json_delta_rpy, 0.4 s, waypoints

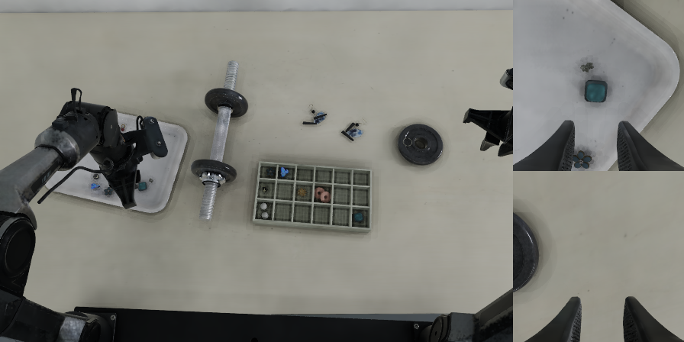R 347 -423 106, 3 -1 -100, -33 -94 0, 26. L 284 260 66, -1 1 -100, -94 -35 1, 26. Camera 0 2 855, 36 2 -93, 3 -100 -1

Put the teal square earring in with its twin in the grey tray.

{"right": {"grip": 0.25}, "left": {"position": {"x": 3.2, "y": -4.9, "z": -52.2}, "rotation": {"roll": -0.3, "pitch": 0.5, "yaw": 0.6}, "grip": 0.25}}
